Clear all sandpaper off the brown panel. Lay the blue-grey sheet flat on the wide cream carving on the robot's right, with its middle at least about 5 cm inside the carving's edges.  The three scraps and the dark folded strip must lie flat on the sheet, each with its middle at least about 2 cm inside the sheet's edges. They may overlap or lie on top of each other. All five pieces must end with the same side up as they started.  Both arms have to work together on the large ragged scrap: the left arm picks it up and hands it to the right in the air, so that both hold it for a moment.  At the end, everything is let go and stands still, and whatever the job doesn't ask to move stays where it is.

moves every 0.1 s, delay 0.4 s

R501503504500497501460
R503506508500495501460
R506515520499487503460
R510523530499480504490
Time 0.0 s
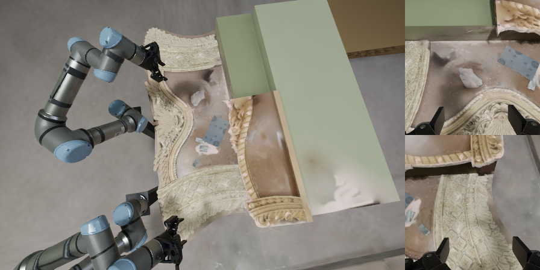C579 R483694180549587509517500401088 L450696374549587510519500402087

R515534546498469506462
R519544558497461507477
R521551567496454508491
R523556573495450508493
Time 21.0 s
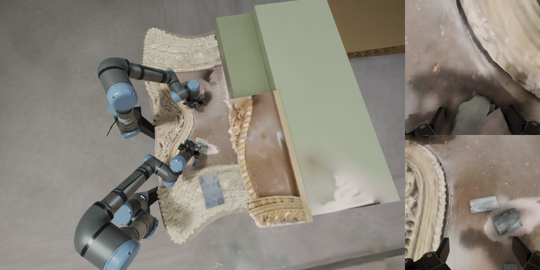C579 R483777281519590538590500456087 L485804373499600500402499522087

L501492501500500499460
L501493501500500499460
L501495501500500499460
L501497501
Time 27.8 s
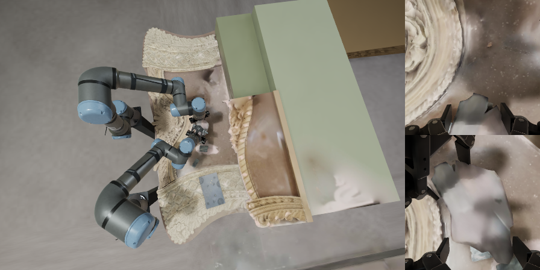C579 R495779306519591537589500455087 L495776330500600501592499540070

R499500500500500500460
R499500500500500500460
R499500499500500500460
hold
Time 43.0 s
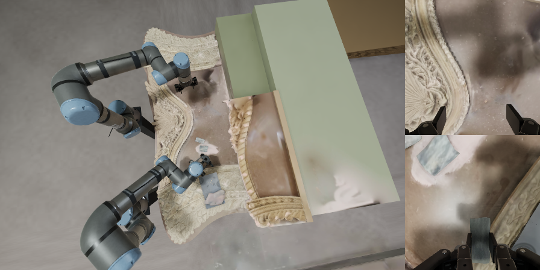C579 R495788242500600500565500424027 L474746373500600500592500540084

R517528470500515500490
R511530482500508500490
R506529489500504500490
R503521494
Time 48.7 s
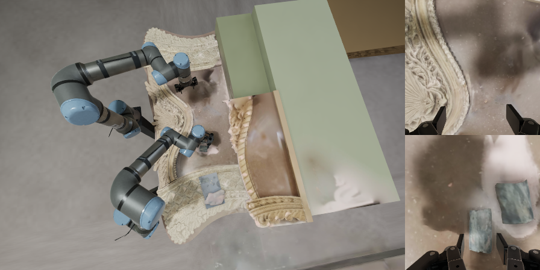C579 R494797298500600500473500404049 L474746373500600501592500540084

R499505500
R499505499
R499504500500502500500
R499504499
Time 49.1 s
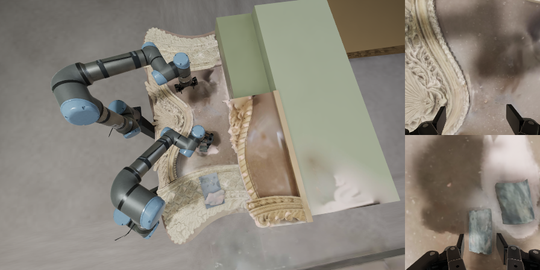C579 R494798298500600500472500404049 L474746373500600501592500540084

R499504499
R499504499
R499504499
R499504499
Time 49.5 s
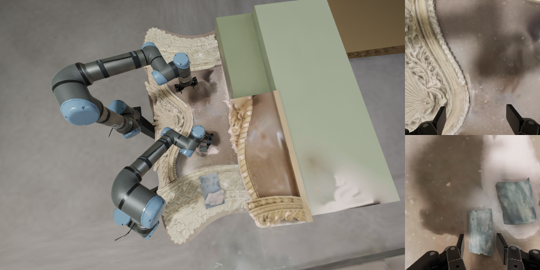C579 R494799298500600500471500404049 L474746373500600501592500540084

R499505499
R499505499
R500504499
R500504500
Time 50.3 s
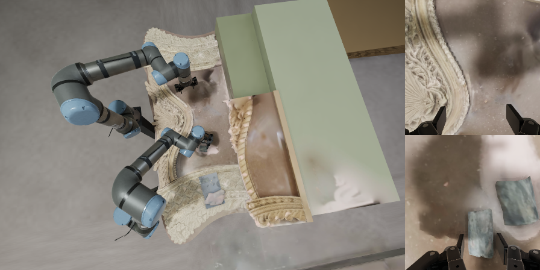C579 R494800298500600500471500404049 L474746373500600501592500540084

R500504499
R499505499
R499505499
R499505499
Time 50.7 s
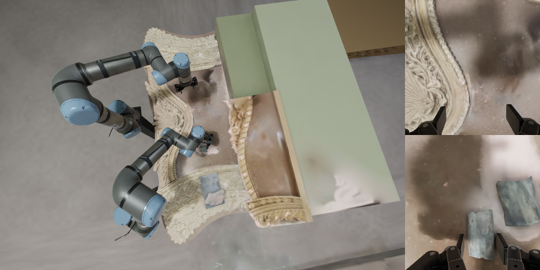C579 R494801298500600500471500404049 L474746373500600501592500540084

R500500500
hold
R500499500
R500498499
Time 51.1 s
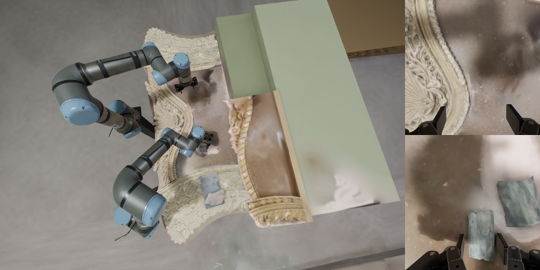C579 R494802298500600500471500404049 L474746373500600501592500540084

R499497499
R499497499
R500498500500500500460
R500498500500500500460
R500498500501500500460
R500498500
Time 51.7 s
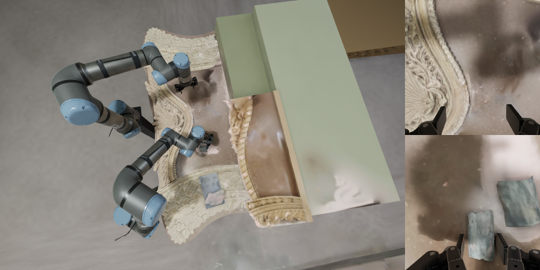C579 R494802298500600500470500404049 L474746373500600501592500540084

R500499500500500500460
R500500500500500500466
R500500500500500500466
R500500499500500500466
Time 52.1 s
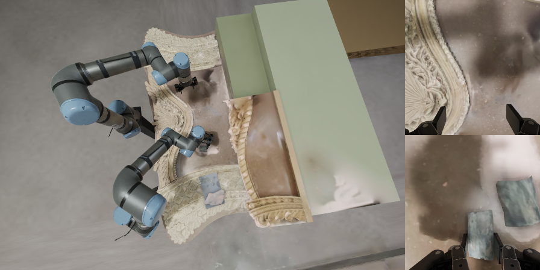C579 R494801298500600500470500404034 L474746373500600501592500540084

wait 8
R500494501
R500489501
R501478493500498500490
R502469486500496500490
R505464466500492500490
R507462449500488500490
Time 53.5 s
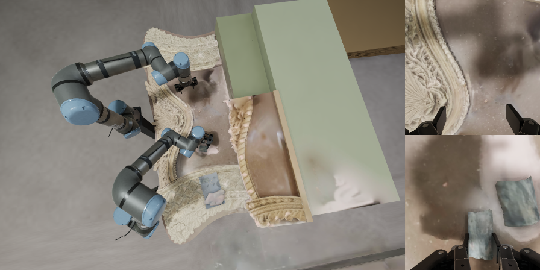C579 R494801298500600500470500404034 L474746373500600501592500540084

R510470428500485500490
R512479412500482500490
R514487401499480500490
R514493395499479500490
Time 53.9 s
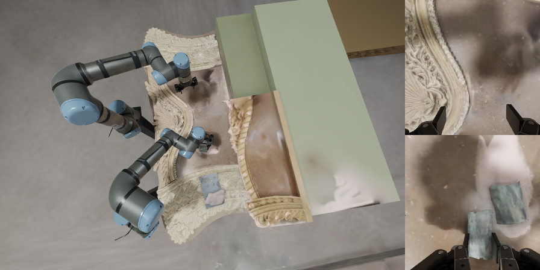C579 R495793293500600500475501403034 L474746373500600501592500540084

R515495392499478500490
R515497390500478500490
R515497389500478500490
R515497389500478500490
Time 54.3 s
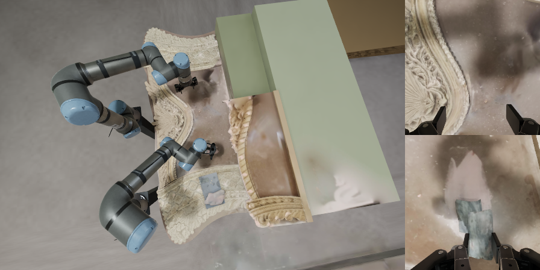C579 R498788272500600500490500401034 L474746373500600501592500540084

R515497391500479500490
R514498394500479500490
R512503407500482500490
R510508419500485500490
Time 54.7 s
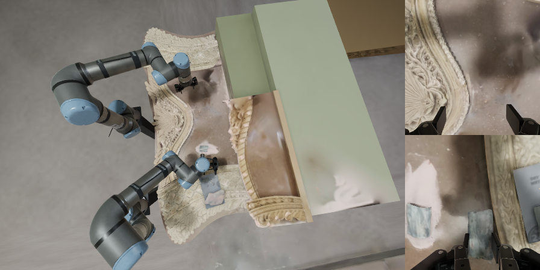C579 R502787245500600500508500400034 L474746373500600501592500540084

R508519438500490500490
R506529454500494500490
R504530470500497500490
R502529482
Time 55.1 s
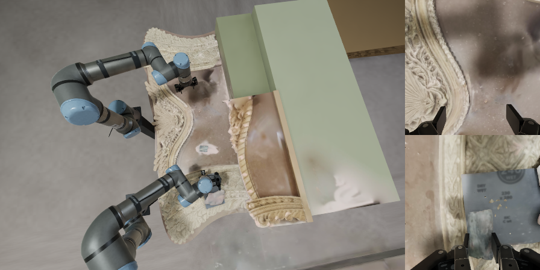C579 R506787221500600500524500403034 L474746373500600501592500540084

R500521490
R500514495
R499508498499500501514
R499505499499500501513
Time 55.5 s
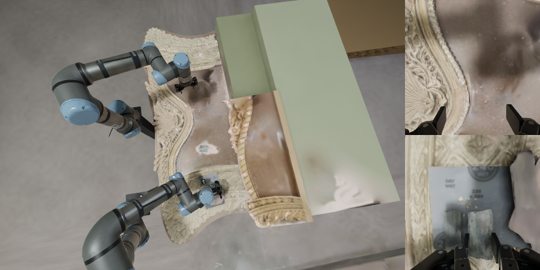C579 R508793210501600500529500404034 L474746373500600501592500540084

R499503500499500501513
R500502500500500500513
R500501500500500500513
hold
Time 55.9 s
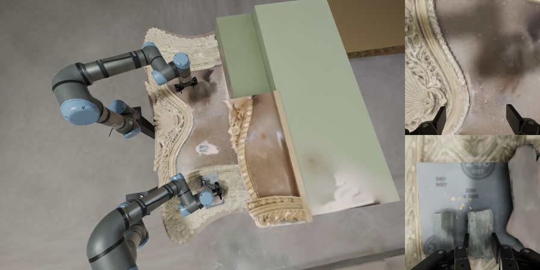C579 R508796209500600500529500404034 L474746373500600500592500540084

hold
hold
hold
hold
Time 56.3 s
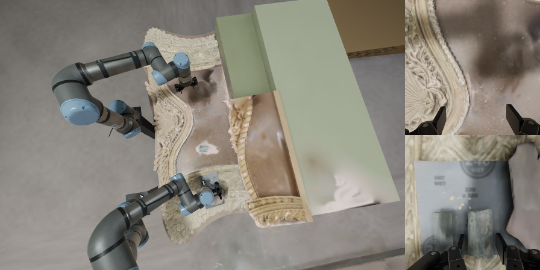C579 R507796209500600500529500404047 L474746373500600500592500540084

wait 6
R500494500
R500489500
R500481507500501500516
R500475514500502500516
R499474533500505500516
R498476550500507500516
R497484571500510500507
R496491586500512500500
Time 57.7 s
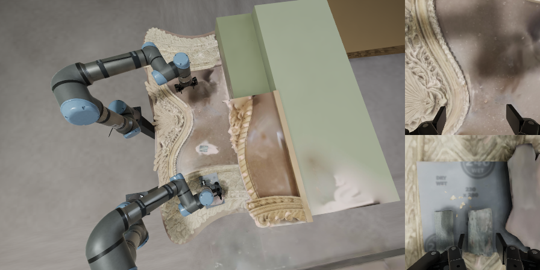C579 R507793210500600500529500404047 L474746373500600500592500540084

R495498597500513500500
R493503603500514500500
R493505606500514500500
R493506608500515500500
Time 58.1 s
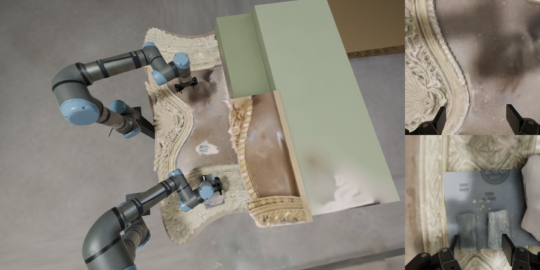C579 R507788223500600500523500403063 L474746373500600500592500540084

R493509607500515501500
R493512606499515501500
R494520592499511501500
R494527579499508500500
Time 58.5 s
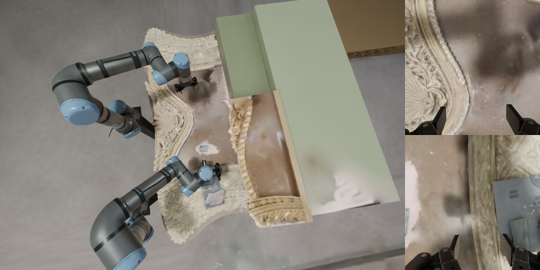C579 R506789247500600500512500401063 L474746373500600500592500540084

R495528558500505500500
R497527541
R499519525
R500513514
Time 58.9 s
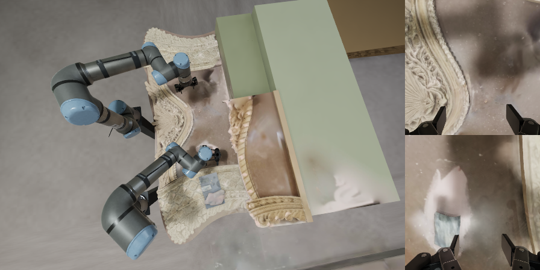C579 R504792272500600500501500400063 L474746373500600500592500540084

R500507507
R500504504
R500502502
hold
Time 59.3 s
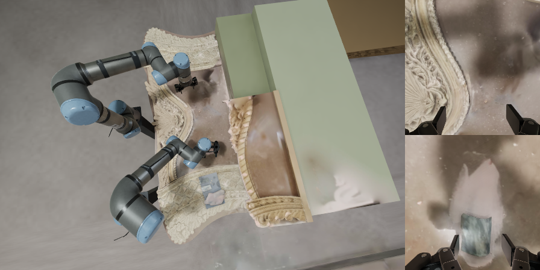C579 R503798281500600500498500400063 L474746373500600500592500540084

hold
hold
hold
hold
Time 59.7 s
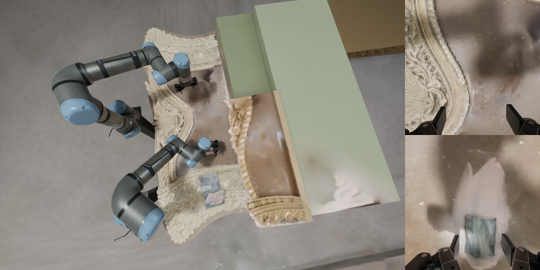C579 R503799282500600500498500400063 L474746373500600501592500540084

R500501500
R500502499
R499503499
R499503499500501500500
R498504498
R499503499
R499504499
R499504499
R499504499
R499504499
R499505499
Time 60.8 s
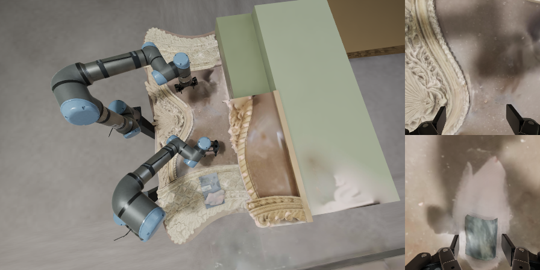C579 R503799282500600500497500400063 L474746373500600500592500540084

R499505499
R499504499
R499504499
R499504499
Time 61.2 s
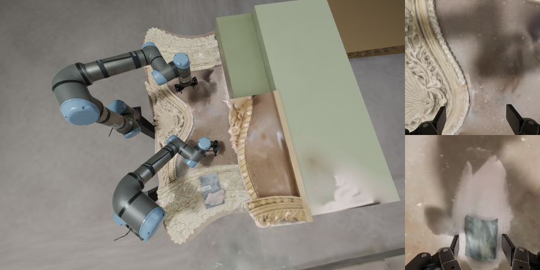C579 R503800282500600500497500400063 L474746373500600501592500540084

R499504499
R499505499
R500505499
R500505499
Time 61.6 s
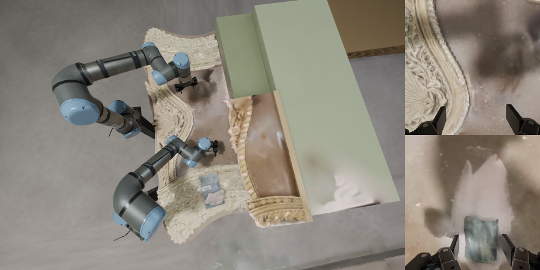C579 R503801282500600500497500400063 L474746373500600501592500540084

R500505499
R499505499
R499505499
R500500500
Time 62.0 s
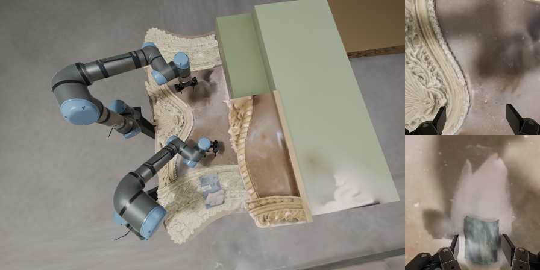C579 R503802282500600500497500400063 L474746373500600501592500540084

hold
R500499500
R500498499
R499497499
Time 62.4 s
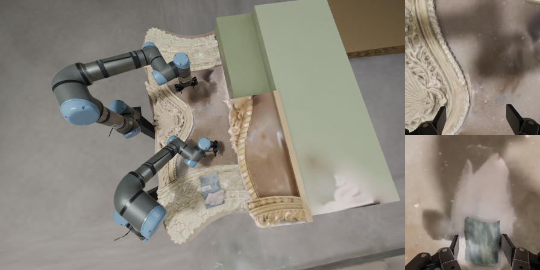C579 R503802282500600501497501400063 L474746373500600501592500540084

R500497499
R500496499
R500494500
R500494500501500500460
R500495500501500500460
R500496500501500500460
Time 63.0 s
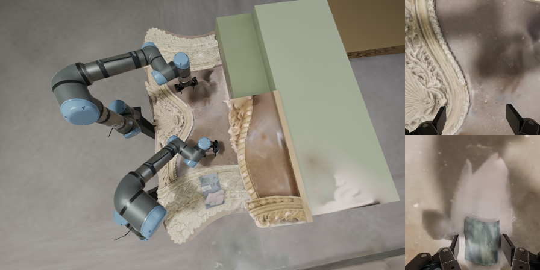C579 R503802282500600500497500400063 L474746373500600501592500540084

R500497499
R500498499500500500460
R500499499500500500460
R500499499500500500460
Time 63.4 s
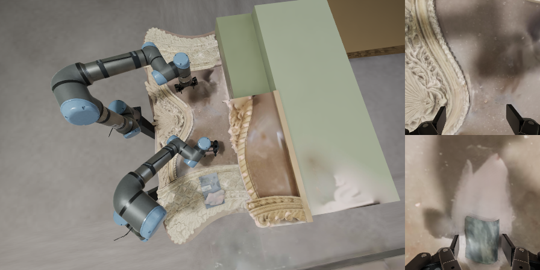C579 R503801282500600500497500400053 L474746373500600501592500540084

R500500499500500500460
hold
hold
hold
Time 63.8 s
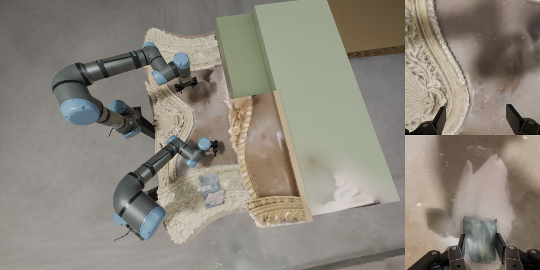C579 R503801282500600501497501400046 L474746373500600501592500540084

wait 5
R500495500
R500490500
R502479494500499500490
R504468489500497500490
R509463473500495500490
R513462460499493500490
R519470441499490499490
R523479426499489500490
R528486413499487499490
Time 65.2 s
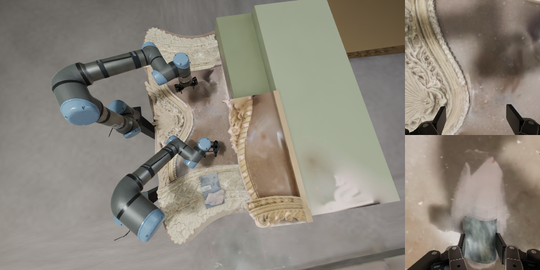C579 R504794279500600501499501400046 L474746373500600501592500540084

R530491405499486500490
R531493401500486500490
R532494399500485500490
R531495402500486500490
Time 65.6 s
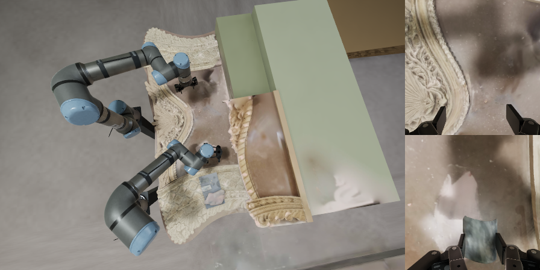C579 R508789266500600500507500400046 L474746373500600501592500540084

R529495407500486500490
R525502420500489500490
R520509433500491500490
R515519450500494500490
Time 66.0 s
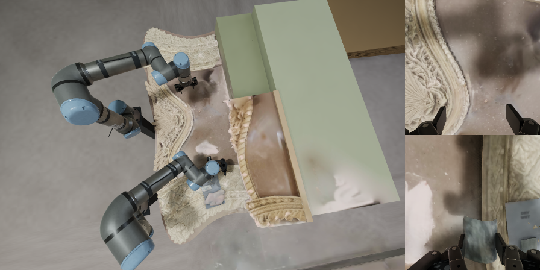C579 R516787242500600500519500402046 L474746373500600501592500540084

R511528464500496500490
R506529477
R503527486
R501520493
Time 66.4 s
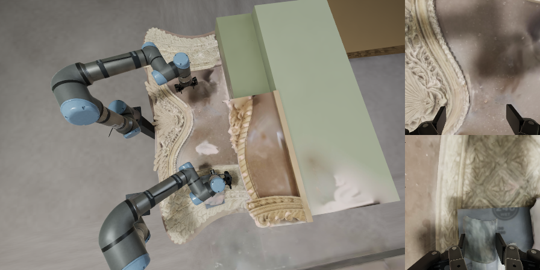C579 R522788223500600500528500404046 L474746373500600501592500540084

R501513496
R500507498499500500514
R500504499499500500513
R500502499499500500513
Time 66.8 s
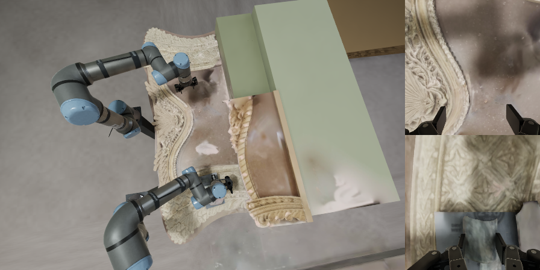C579 R524794218500600500529500404046 L474746373500600501592500540084

R500502499500501500513
R500501500500501500513
hold
hold
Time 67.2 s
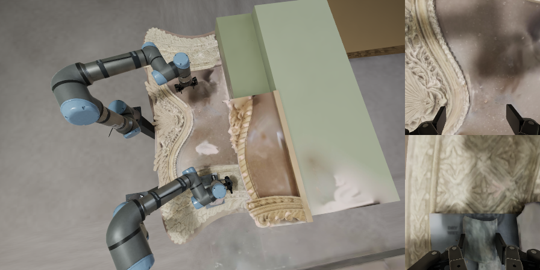C579 R524796218500600500530500404046 L474746373500600501592500540084

hold
hold
hold
hold
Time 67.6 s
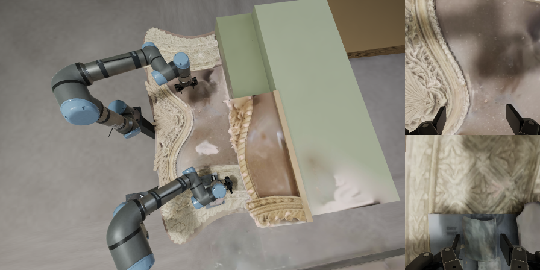C579 R524796217500600500529500404059 L474746373500600501592500540084

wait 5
R500495500
R500491500
R496480497500499500529
R492470494500499500529
R482459485500499500529
R473450477500500500529
R463443468500500500519
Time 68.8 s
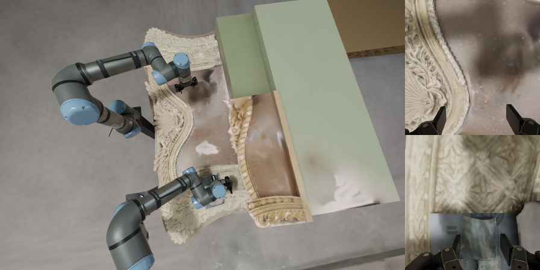C579 R524795217500600500529500404059 L474746373500600501592500540084

R457438463500500500505
R458441464
R460446466
R468458473
